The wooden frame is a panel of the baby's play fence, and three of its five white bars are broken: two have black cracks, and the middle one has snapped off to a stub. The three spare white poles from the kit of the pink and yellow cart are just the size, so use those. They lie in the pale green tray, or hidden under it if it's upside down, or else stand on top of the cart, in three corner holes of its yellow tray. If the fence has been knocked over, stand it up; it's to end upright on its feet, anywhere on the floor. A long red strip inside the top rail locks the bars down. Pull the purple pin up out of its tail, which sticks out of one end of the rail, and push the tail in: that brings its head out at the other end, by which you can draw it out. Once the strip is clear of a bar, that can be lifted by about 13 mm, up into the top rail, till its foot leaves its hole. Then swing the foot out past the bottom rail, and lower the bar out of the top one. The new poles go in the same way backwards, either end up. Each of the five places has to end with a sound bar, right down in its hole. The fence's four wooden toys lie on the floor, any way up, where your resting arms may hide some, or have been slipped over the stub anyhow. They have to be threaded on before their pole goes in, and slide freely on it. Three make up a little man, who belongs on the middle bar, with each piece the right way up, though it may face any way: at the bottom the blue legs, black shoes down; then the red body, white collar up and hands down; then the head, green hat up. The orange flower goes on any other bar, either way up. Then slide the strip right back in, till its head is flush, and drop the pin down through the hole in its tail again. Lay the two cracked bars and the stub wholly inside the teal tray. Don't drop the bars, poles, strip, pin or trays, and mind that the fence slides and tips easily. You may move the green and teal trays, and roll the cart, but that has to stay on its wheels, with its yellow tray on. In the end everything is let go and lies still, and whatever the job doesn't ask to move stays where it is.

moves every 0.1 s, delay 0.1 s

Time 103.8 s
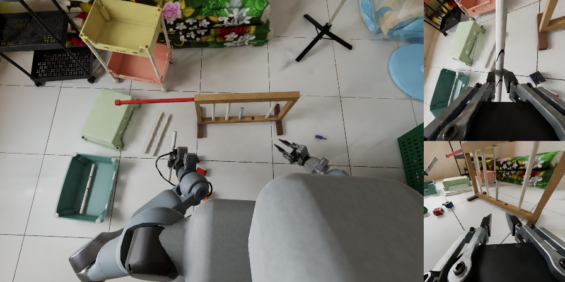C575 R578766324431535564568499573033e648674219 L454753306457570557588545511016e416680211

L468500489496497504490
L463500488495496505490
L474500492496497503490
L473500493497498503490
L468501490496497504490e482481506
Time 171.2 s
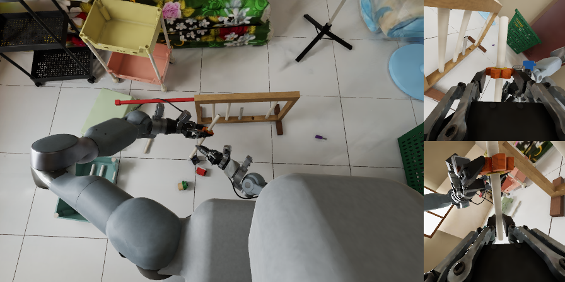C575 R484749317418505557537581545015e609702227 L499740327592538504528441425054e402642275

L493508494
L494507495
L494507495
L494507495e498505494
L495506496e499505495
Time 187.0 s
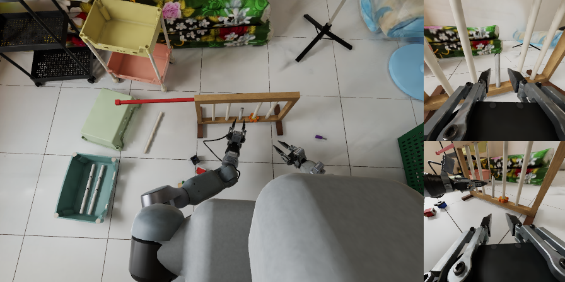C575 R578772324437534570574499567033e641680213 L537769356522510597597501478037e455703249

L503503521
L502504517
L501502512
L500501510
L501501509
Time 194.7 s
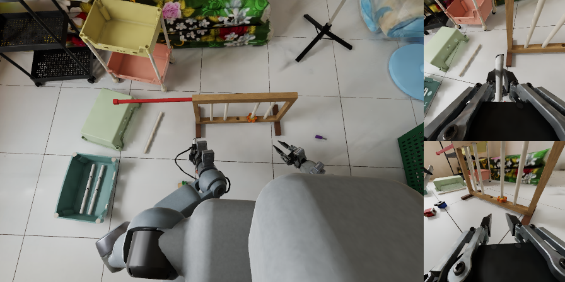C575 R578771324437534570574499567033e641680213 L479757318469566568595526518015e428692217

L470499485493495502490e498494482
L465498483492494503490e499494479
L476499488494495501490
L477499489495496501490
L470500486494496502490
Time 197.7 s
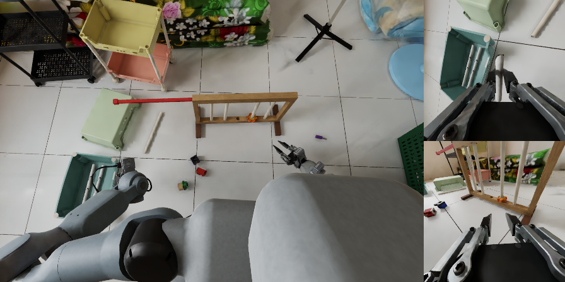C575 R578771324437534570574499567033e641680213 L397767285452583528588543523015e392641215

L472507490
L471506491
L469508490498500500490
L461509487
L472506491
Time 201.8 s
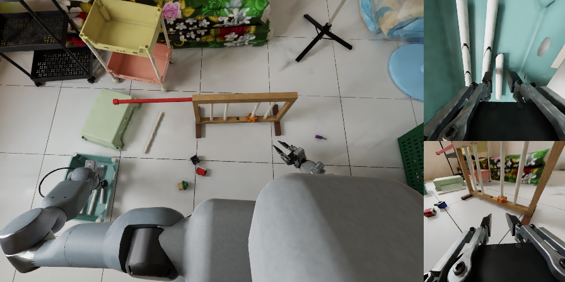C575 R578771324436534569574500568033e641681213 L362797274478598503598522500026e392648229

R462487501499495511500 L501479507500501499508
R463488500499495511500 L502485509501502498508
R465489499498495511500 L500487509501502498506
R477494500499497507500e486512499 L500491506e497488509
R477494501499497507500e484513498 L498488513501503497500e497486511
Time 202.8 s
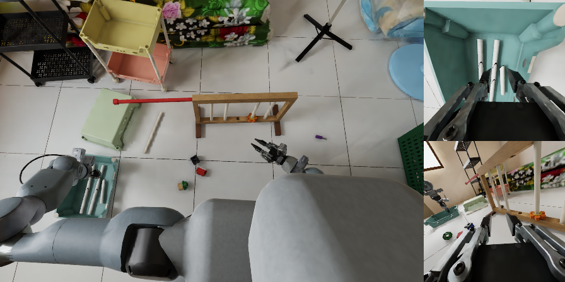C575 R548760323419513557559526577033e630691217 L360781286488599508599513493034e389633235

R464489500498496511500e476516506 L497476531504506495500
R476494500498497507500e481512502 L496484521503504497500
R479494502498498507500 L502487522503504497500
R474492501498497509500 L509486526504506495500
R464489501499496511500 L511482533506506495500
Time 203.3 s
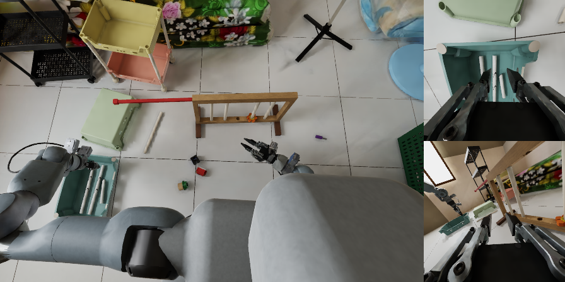C575 R535755323414501552548536580033e621696220 L362773298497599514598505483034e388631237

R476494500499497507500 L505488522504504497500
R477495500499497507500 L511492520504504497500
R472492500498496509500 L520495523505505496500
R463489500498495511500 L527495527506506495500
R476494500498497507500 L519497519504504497500
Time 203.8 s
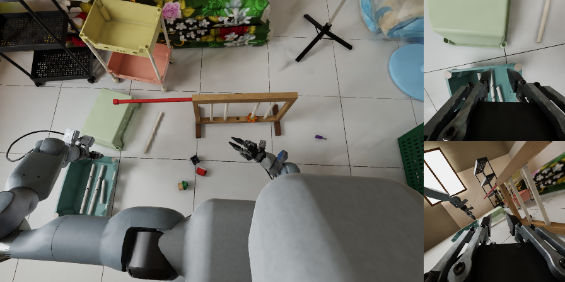C575 R520749323412487546536545582033e612701225 L368768310505597522597501475034e388631238

R482497501498498505500 L520501517504503498500
R481496500499497506500 L527504520505503497500
R475493500499497507500 L534505523506504496500
R485497501499498504500 L521502516504503498500
R495501500 L521504515504502499500
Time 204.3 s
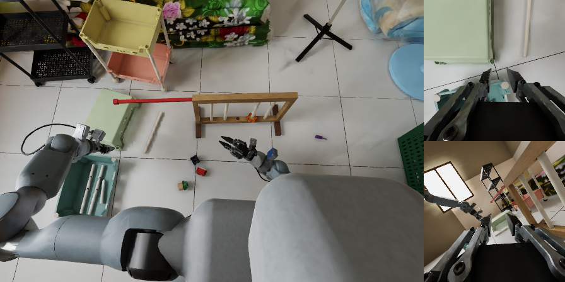C575 R510746323412478542526550582033e603704230 L380769319511595529595498469034e389636237

R500502501 L526507518505502499500
L536509520505502497500
L522505514504501498500
L520505515504501499500
L524509519505501499500
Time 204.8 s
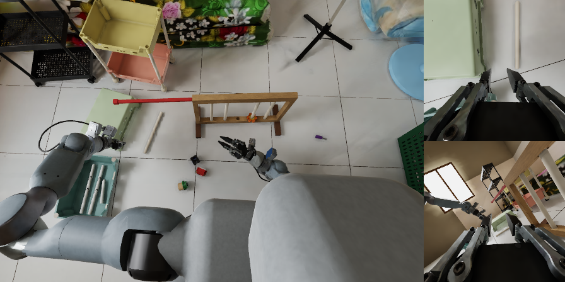C575 R509746323412478541526550582033e602704231 L391772327514592536594499466034e390642237

L535512521505501498500
L522507514503500499500
Re505498503 L520507514503500499500
Re505498504 L522510519505500500500
L531513521505499499500
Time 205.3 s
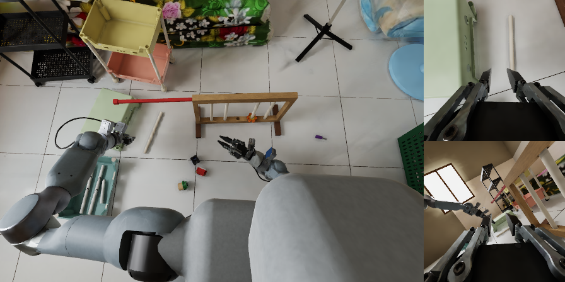C575 R509746323412477541525551582033e603704231 L402776335515589543594501466034e393650237

L521508513503500499500
L519507516503500499500
R502501500 L518509520504499500500
L523510520504498499500
L517508515503499499500e507513508
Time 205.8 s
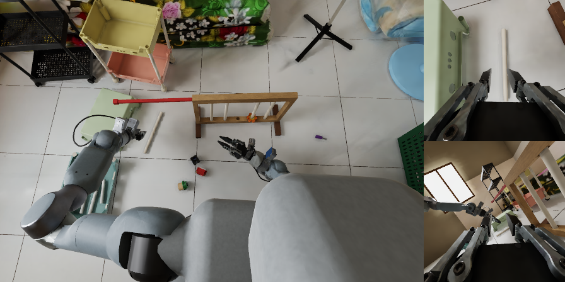C575 R509746323412478541525551582033e603704232 L413781344515586549595502468034e398660239

L509505510e504506507
L507504508502499500500
L508505509
L510505508
L506503507501499500500
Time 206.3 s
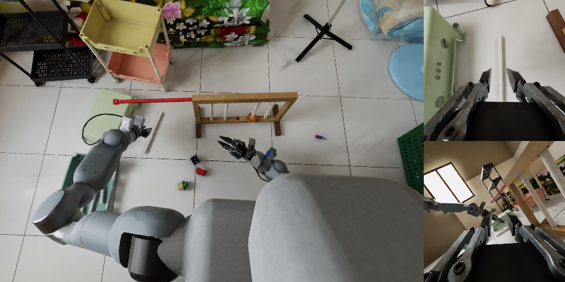C575 R509746323412478541526551582033e604704232 L419784349515584553595502469034e400664241

L504503506
L506503505
Re505498503 L505503506501500500500
Re505498503 L505504505
L504503503
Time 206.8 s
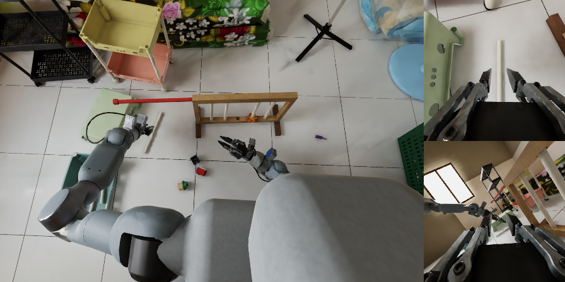C575 R509746323412478542526551582033e604703232 L421785352515583554595503470034e402667242

L502501502
hold
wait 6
L501511502
L502521505
L503516503
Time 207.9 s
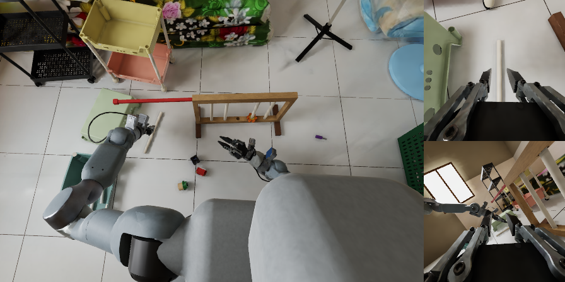C575 R509746323412478541526551582033e605703233 L422788353514583554595503470034e404669244

L500513504
L500514506
L503516504
L501509502
L499506503
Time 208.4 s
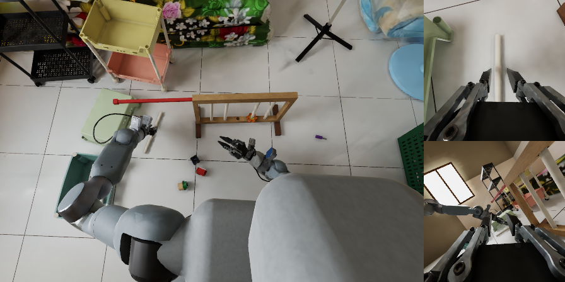C575 R509746323412478541526551582033e605703233 L423796355515583554595503470034e409675247

L500507503
L502508502
L501505501
L501504502
L501505503
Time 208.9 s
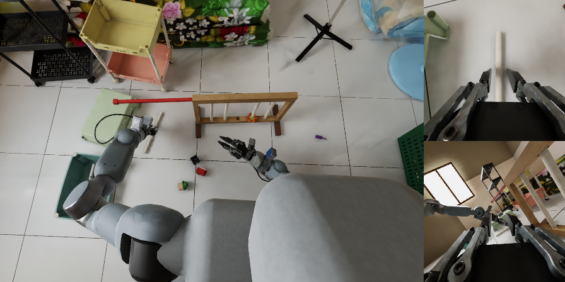C575 R509746323412478541526551582033e605703233 L423799356514583554595503470034e411677249

L501507503
L500505502
L500502501501500500467
L500501499501501500467
L500501499500501500477
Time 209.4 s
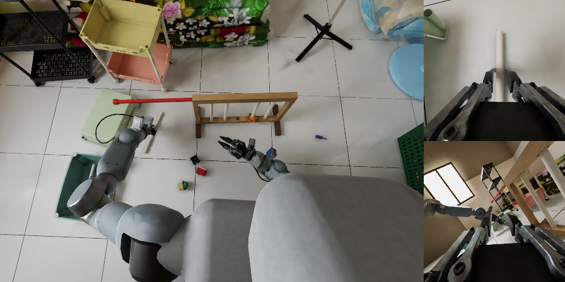C575 R509746323412478541526551582033e605703233 L423801357515582555595503470019e413678250

L500501498500500500486
L500501498500500500486
L500501498500500500486
L500501498
L500501498
L500501498
L500501498
L500501498
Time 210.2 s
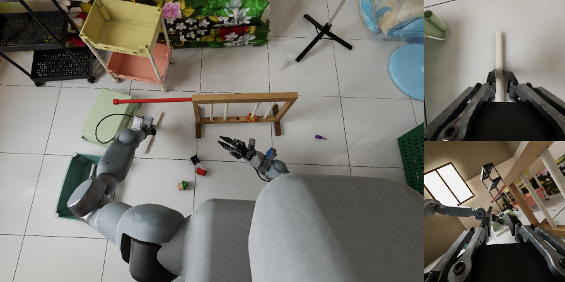C575 R509746323412478541526551582033e605703233 L423801357515582555595503469015e412678250

L500501498
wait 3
L500489499
L500476499
L505468501502502499490
L512468501504503498490
L520475494505505497490
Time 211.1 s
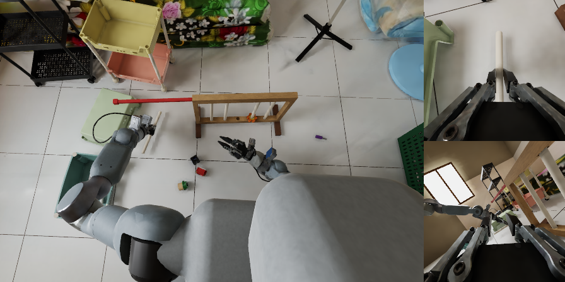C575 R509746323412478541526551582033e605703233 L424793355516582555595503468015e407673246

L524477491506507496490
L533473485509510494490
L541468481511512493490
L547466478512513493490
L549464480512514492490
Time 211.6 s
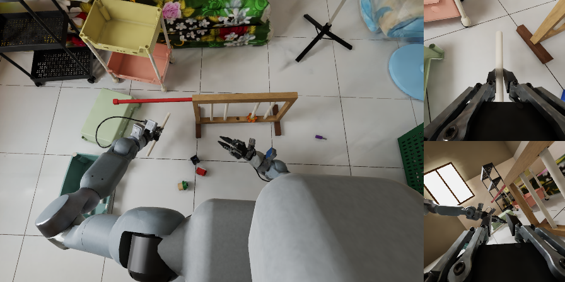C575 R509746323412478541526551582033e605703233 L439781347532572562589500454015e401665237

L548464482512514493490
L547463485513514494490e495490486
L549462487512514494490e497495489
L549462490512513494490
L550461494512513495490
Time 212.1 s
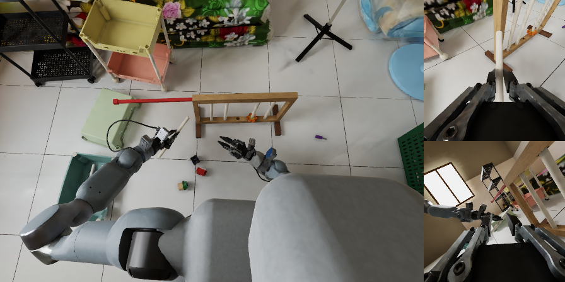C575 R509746323412478541526551582033e605703233 L463764338555554564575502434015e397660231

L550462495512513495490
L552462497511513494490
L552464498510513495490
L554463501511512495490
L554462502510512495490
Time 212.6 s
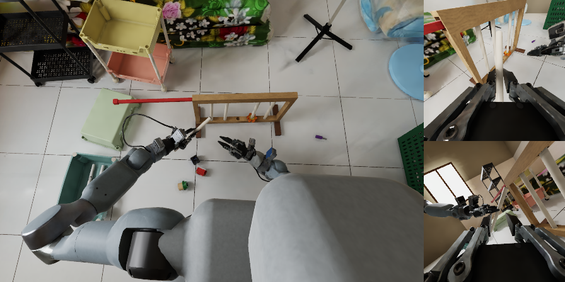C575 R509746323412478541526551582033e605703233 L487748335573537558559510420015e398661231

L547468502508510495490
L536474504507507496490e510516503
L529481502505506497490e509514502
L523483503504505498490
L513487505503503499490
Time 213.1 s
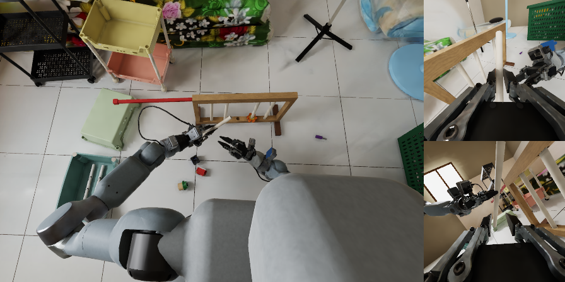C575 R509746323412478541526551582033e605703233 L507737334583527550547515413015e402668233

L512489503502502499490
L512490503502502499490
L513489502503503498490
L510491503503502499490
L508493503
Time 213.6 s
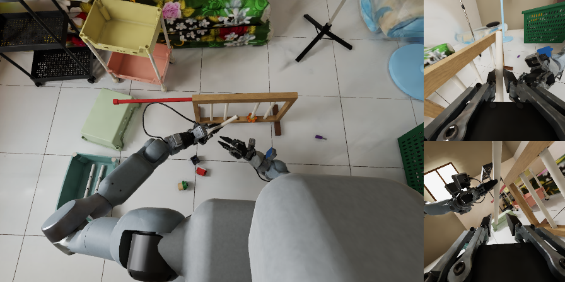C575 R509746323412478541526551582033e605703233 L512733334585524547544517412015e403670234

L508493503502501499490
L509492503502502499490
L508492503502502499490
L505493504
L503495503
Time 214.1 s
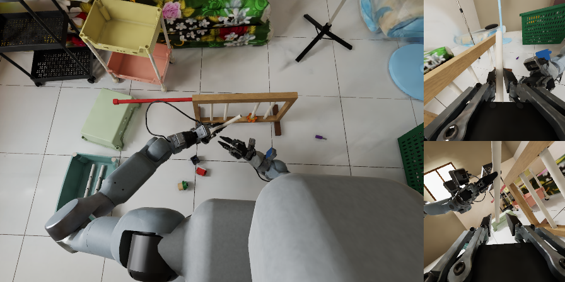C575 R509746323412478541526551582033e605703233 L516732334586523546542518411015e404671235

L502496503
L501496502
L501496502
L501497502
L500497502
L500497502
L500497502
L500497502
L500497502
L500498502
hold
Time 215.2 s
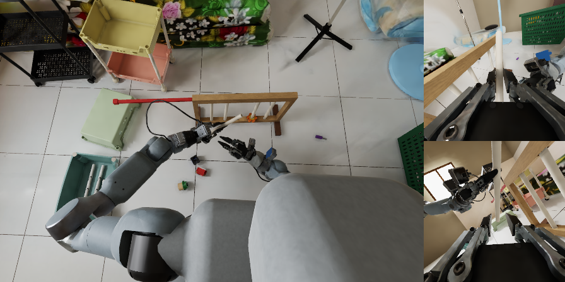C575 R509746323412478541526551582033e604703233 L516731335586522545542518411015e404671235

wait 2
R491498504
R482496508
R478494510
R482496508
R486498507
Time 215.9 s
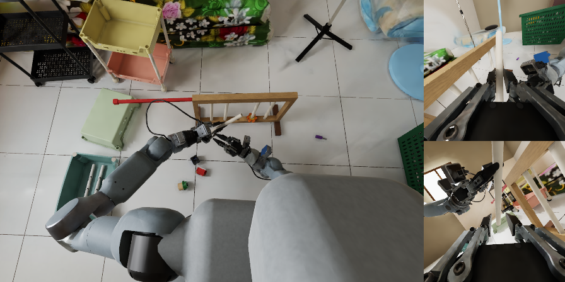C575 R503744326412477541526550582033e602704235 L516731335586522545542519411015e404671235

R490500504
R492500503
R493501503
R492500503
R493499503e502499506
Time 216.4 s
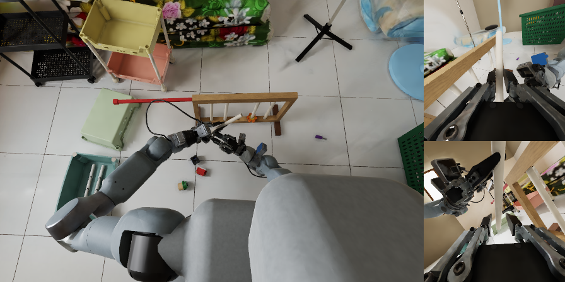C575 R498743328412477541526550582033e599704237 L516731335586522545542519411015e404671235

R493500502e503498507
R494500502
R496501502
R498501501499500499467
R499501499499500499467
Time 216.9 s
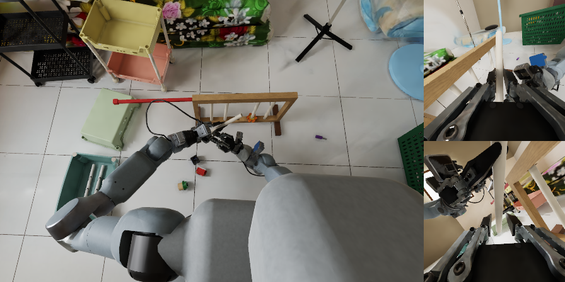C575 R495743330412478542526551582028e598704240 L516731335586522545542519411015e404671235

R500500498500500500478
R501501498500500500486
R501501498500500500486
R500501498500500500486
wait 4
L500500500500500500520
L500500500500500500520
L500500500500500500518
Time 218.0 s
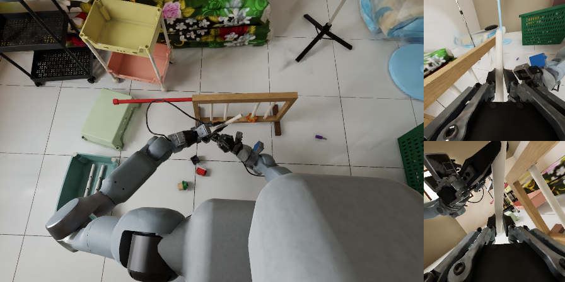C575 R495743329412478542526551582015e599704239 L516730335586522545542519411022e404671235

L500500500500500500506
hold
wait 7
L488496494
L476493488
L471497480502501504500
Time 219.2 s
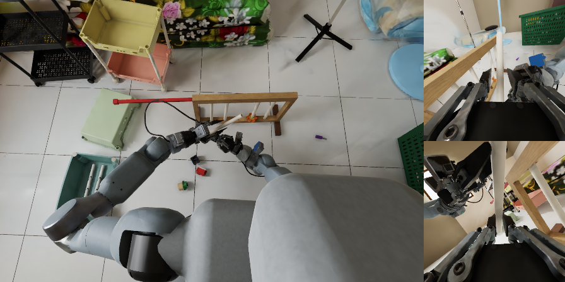C575 R495743329412478542526551582015e599704239 L513730334586522545542519411034e403669234

L474502474503502507500
L485502479502502505500
L490508478502503508527
L489514473505504513527
Re504498505 L491512476504504511519
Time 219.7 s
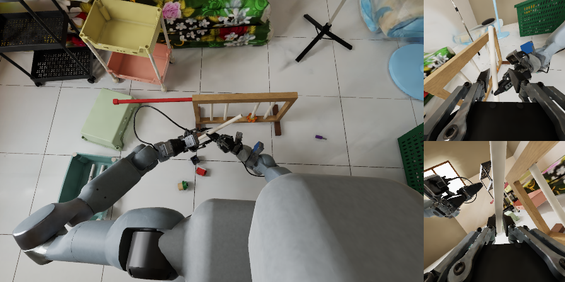C575 R495743329412478542526551582015e599704239 L502732324584531544536529411048e395655231

Re504498506 L492514476503505510505
L488520476505505514500
L492516481503504510500
R501499501 L495516482503505510500
R501499502 L490523482505506515500
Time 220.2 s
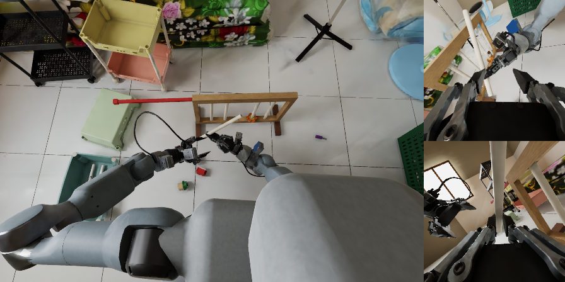C575 R495743329412478542526551582015e600703240 L496740314579545541522543412060e392646231

L489527481505507516500
L491527483505507516500
L492527488505507516500
L495526490505508516500
L495525494505508516500
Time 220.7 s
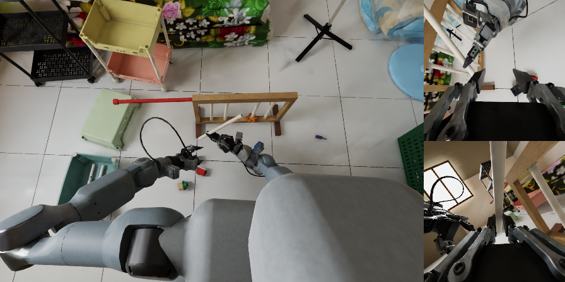C575 R495743329412479542526551582015e600703240 L490754308567564538496555416060e392646231

L496523496504508516500
L497523497504507516500e508520497
L498521499505507516500e509522497
L498520499504507516500
L498519500504508516500
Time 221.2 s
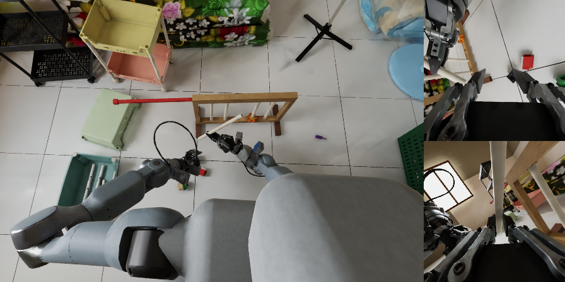C575 R495743329412478542526551582015e600703241 L486766307549579536466556424060e395655230

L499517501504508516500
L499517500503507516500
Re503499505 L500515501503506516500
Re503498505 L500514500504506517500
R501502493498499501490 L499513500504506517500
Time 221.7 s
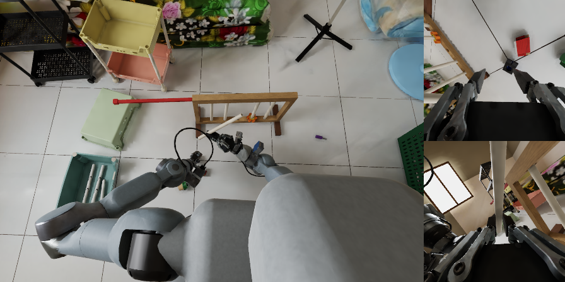C575 R495743330412478542526551582015e600703241 L483775308527589538441546434060e401666233

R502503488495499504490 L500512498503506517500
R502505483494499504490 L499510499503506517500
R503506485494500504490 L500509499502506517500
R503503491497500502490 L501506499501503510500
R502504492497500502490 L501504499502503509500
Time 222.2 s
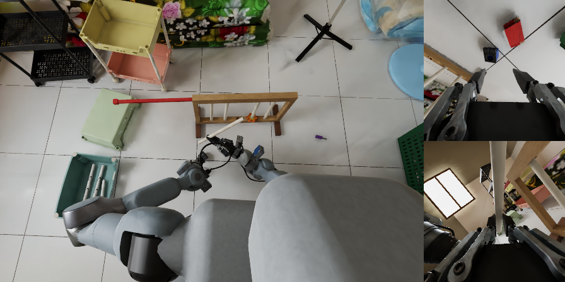C575 R496743325413476543522558578015e601704238 L482780308503591542423529443060e409677238

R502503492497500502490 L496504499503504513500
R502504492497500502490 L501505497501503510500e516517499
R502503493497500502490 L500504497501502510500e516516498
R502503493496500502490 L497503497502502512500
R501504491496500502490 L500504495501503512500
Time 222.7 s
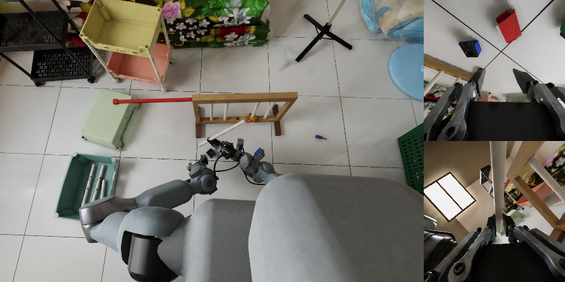C575 R496744322414474544520562576015e601704236 L481780308487588546416515448060e416684239

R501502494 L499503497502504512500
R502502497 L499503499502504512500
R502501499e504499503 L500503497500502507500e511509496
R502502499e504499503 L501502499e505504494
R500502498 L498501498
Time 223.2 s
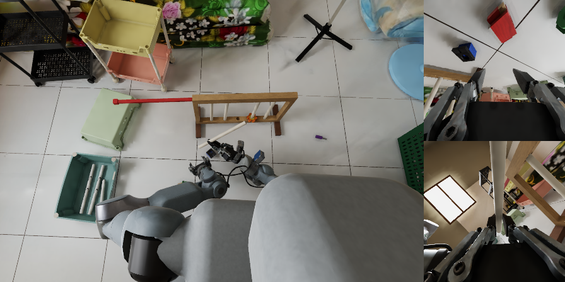C575 R497744320414474545519565574015e601704235 L481781308475583550412502452060e423690240

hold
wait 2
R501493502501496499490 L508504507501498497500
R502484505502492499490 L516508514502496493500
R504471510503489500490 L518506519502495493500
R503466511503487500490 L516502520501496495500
